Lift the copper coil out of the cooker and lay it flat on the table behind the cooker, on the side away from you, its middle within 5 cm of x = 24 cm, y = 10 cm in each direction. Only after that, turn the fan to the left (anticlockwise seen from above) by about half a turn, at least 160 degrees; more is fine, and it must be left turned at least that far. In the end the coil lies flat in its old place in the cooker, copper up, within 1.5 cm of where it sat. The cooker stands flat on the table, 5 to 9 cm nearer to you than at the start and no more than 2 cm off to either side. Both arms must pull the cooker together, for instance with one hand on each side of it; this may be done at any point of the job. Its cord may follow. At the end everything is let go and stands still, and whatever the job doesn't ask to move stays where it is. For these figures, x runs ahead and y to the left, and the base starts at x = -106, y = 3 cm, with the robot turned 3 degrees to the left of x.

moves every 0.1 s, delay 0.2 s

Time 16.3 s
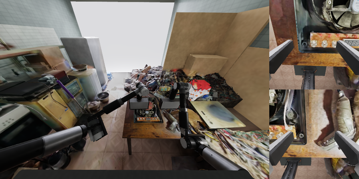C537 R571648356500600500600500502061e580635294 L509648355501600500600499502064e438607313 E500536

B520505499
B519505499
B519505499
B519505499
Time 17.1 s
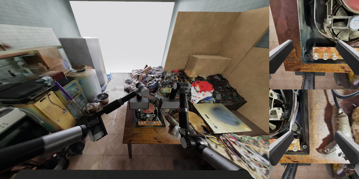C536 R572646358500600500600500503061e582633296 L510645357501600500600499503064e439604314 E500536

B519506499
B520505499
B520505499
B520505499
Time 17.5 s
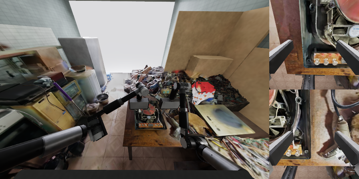C536 R572647358500600500600500502061e581634296 L510646357501600500600499502064e439605315 E500536

B519505498
B519505499
B519505499
B519505499
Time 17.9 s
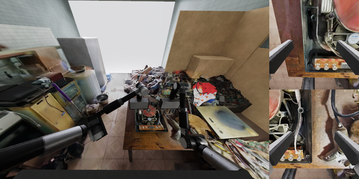C537 R574647359500600500600500502061e583634297 L512647357501600500600499503064e441605315 E500536

B519506499
B519506498
B519506499
B519505499
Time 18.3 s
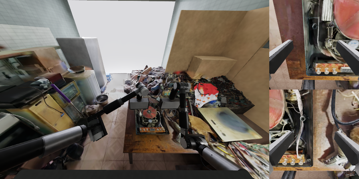C536 R572646358500600500600500502061e581633296 L510645356501600500600499503064e439604314 E500536

B520505499
B520505499
B520505499
B519505499
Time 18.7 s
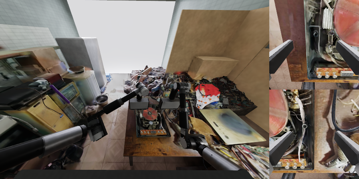C536 R572647358500600500600500503061e582634296 L510646356501600500600499503064e439605314 E500536

B519505499
B519505498
B519506498
B519506499
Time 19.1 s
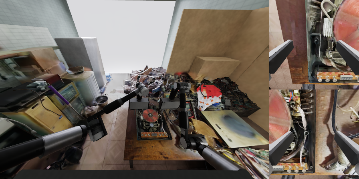C536 R572648357500600500600500503061e582635294 L510647355501600500600499503064e439606312 E500536

B519506499
B519505499
B519505499
B519505499
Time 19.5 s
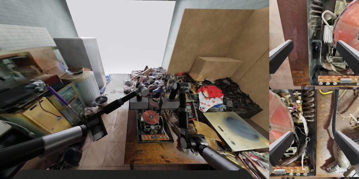C537 R573647355500600500600500502061e582634293 L511647354501600500600499503064e440606311 E500536

B520505499
B515504499
B510503499
B505502499
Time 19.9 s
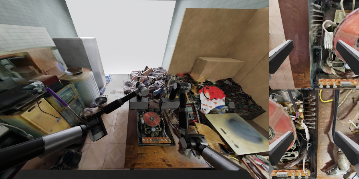C536 R574642358500600500600500502061e584629295 L512642357501600500600499502064e441600314 E500536

hold
hold
hold
R501505500500500500473 L499505501500500500471
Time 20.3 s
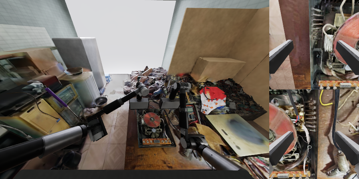C536 R573646358500600500600500502061e583633295 L511645356501600500600499503064e440604313 E500536

R502511501500500500473 L497510503500500500471
R503519502500500500492 L495518505500500500491
R505526503 L494526506e487503504
R504524501 L495523504e488502504
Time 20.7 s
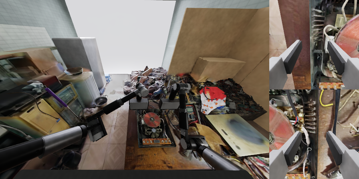C536 R574651359500600501600500502035e583635293 L510651357501600500600499503036e438605314 E500536

R502519500 L495519503
R501517500 L498517501
R501516499 L499516500
R500514499 L500514500
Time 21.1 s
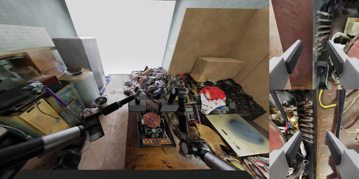C536 R575659359500600501600500503035e584638289 L509658358501600500600499503035e435607314 E500536

R500513499 L500512500
R500506499500500500471 L500506500501500501472
R500500499500500500471 L499500500501500501472
R500499500500500500495 L500499500500500500494
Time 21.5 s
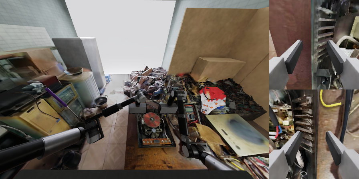C536 R575664359500600500600500503012e584639287 L509663359500600500600500503013e435609313 E500536

hold
hold
hold
R500499497 L500499496
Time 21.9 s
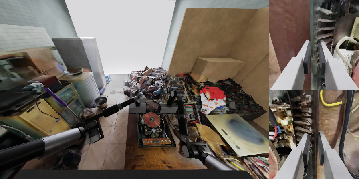C536 R575664359500600500600500503010e584640286 L509663359500600501600500503010e435609312 E500536

R500499494 L500499493
R500500488 L500500489
R500500484 L500500485
R500500483 L500500483
R500501483 L500501482
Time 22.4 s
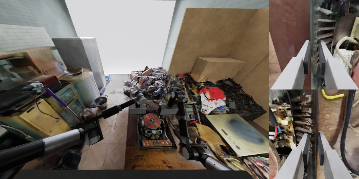C536 R574664354500600500600500503010e584641284 L509663354500600501600500503010e434612311 E500536

R500501483 L500501482
R500500482 L500500482
R500500483 L500500483
R500500484 L500501483
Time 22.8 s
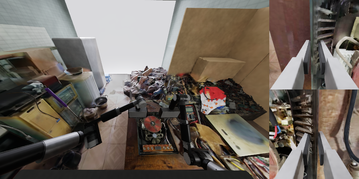C536 R574664346500600501600500503010e584644278 L509663346500600501600500503010e433616309 E500536

R500500487 L500500487
R500501491 L500500491e503508492
R500500496 L500500496e503506494
L501501498
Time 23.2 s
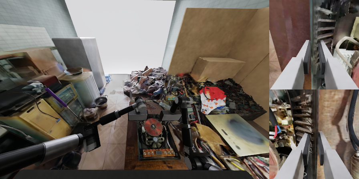C536 R574664342500600501600500503010e584646275 L509663341500600501600500503010e433619307 E500536

hold
hold
R501500500500500500520 L500499501500500500521
R500500501500500500520 L500499502500500500521
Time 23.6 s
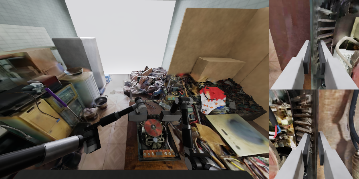C536 R574664341500600501600500503010e584646275 L509663341500600501600500503010e433620306 E500536

R500492501500500500507 L500495500500500500506
R500485499 L500490499
R499475500501497500500 L501480499
R498467501501495500500 L501471500
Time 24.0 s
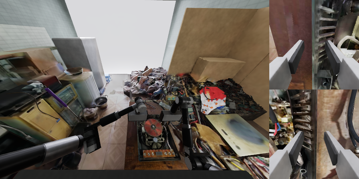C536 R574661341500600500600500503030e585645277 L508662341500600500600500503031e433619306 E500536

R496479501502485502508 L504477498501509499507
R494492500503474503508 L507486496502516498507
R493497498503468503510 L508492493504522497511
R492498498504463504508 L510497490504527497509
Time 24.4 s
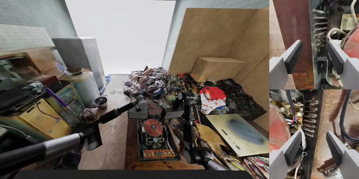C536 R573652340497600502596502526038e587643281 L510652339501600501600499491037e434616308 E500536

R493498498504463503509 L511498489504529498512
R492498497503463503507 L512497488505530497510
R492498497503463504509 L512497488505531497512e498506496
R492498498503463504508 L512498488505532497510e501508494
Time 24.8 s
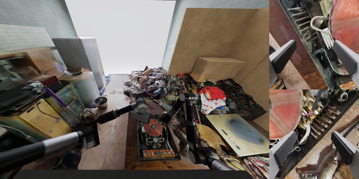C536 R568651339489599503565504576053e595644282 L516651334509599506585496448057e432615309 E500536

R493498498503464503509 L513498487504529497511
R492497497503464503507 L511498488504527497509
R494498498503470503507 L508497492504522498507e501506495
R495499499503476503505 L506498494503517499506e505509491
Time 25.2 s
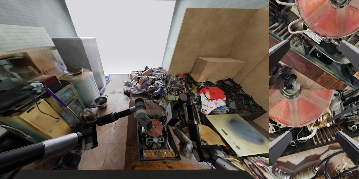C536 R564650337482598500512502599068e601643284 L521650328517598507553497415075e431617309 E500536

R497499499502483502500 L506499494501512498500
R498499500501490501500 L503500497501507499500
R499499501500495500500 L501500499501503500500
Le504504495
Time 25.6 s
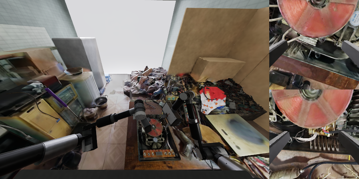C536 R562650337480598498484499599073e605642285 L523649327520598507536500407080e431619307 E500536

Le504504495
hold
hold
hold
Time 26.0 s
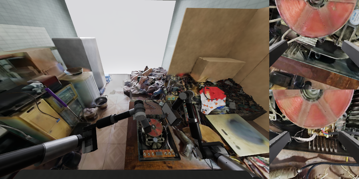C536 R562650337480598497483499599073e605641286 L523650326520598507535500406080e432620307 E500536

hold
R501505500 L501505500
R502511500 L501510500
R502515499 L501514500
R502518498 L501517500e504515485
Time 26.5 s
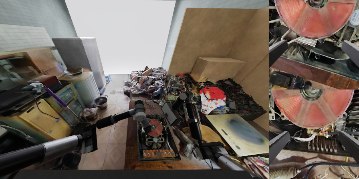C536 R563652337480598497483499598073e606642285 L523651326520598508535500406080e432621305 E500536

R501514498 L500514499e506516483
R500509499 L501511497
R500508500 L501508499
R501508500 L500508500
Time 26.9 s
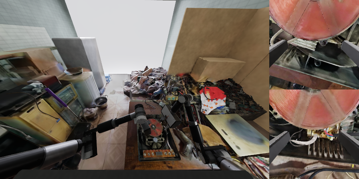C536 R563658337480598497483499598073e608644281 L523658326520598507535500406080e432625301 E500536

R501508499 L499507500e504510488
R500507499 L499507500e505511486
R500504500 L501504499
hold
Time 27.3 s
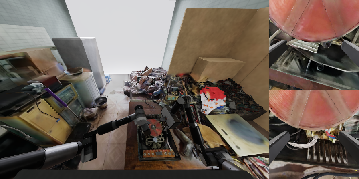C536 R563661337480598497483499598073e608645279 L523661327520598508535500406080e432627299 E500536

hold
hold
R497500499 L503500501
R494500498 L505500501
R494499499 L506499502
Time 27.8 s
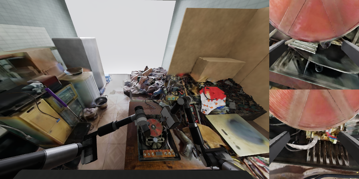C536 R563662337480598497483499598073e608645279 L524661327520598507535500406080e433628298 E500536

R493499499 L507499502
R493499499 L507499502e510500495
R493499499 L506499502e510500494
R495492499 L504492501
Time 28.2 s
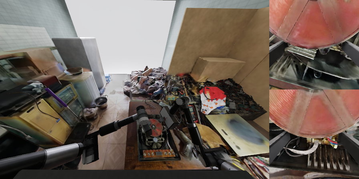C536 R561662337481598497485500599073e606645279 L526661328518598507535500406081e436627297 E500536

R498486499 L502485500
R498482500 L502482500
R498480500 L502479501
R498482500 L502481501
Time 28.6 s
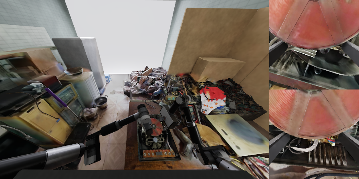C536 R561657336481598497485501599073e605644282 L526658327518598506535500406081e439626297 E500536

R498485500 L503485501
R498492501 L502492500
R498497501 L502497500
R498499499 L502498500
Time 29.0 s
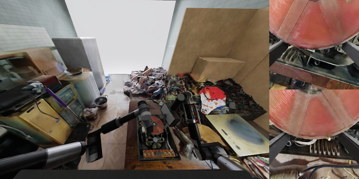C536 R561652337481598497485500599073e604642285 L526652327517598507535500406081e440624299 E500536

R498499499 L502498500
R498499500 L502498500
L502498500
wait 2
R496499505500500500500 L499499506500502499500
R493499510 L496499512
R487499520500501501500 L489498524500503500500
R483499529500503501500 L485498534500504500500
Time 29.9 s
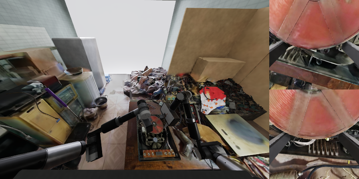C536 R559652340481598497487501599073e602640288 L524652332518598506534500406081e438623301 E500536

R480499534500503500500 L483498540501504499500
R479498536501502500500 L481499541501504499500e479483522
R478497536501503501500 L481498542500504500500e479480523
R478498535500503501500 L480498543501504500500
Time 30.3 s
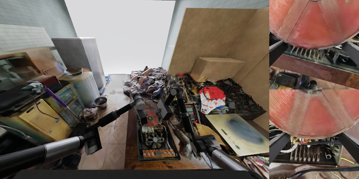C536 R552652353481598498492501600073e597635294 L517652346519598505530499405081e433619306 E500536

R479498535500503500500 L481498542501504500500
R479498536500503500500 L482498542500505500500
R478497536500503501500 L482498542500505500500
R478498536500503500500 L481498542501504500500e487473518
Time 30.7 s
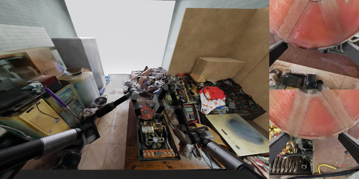C536 R543652371481598500499500600073e589626304 L507652367519598504523500403081e425609315 E500536

R478498535500503500500 L481497542501504499500e487471518
R478497535500503501500 L480497542500505500500
R478497536500503501500 L482499541500505500500
R478498536500502500500 L483499541501505500500
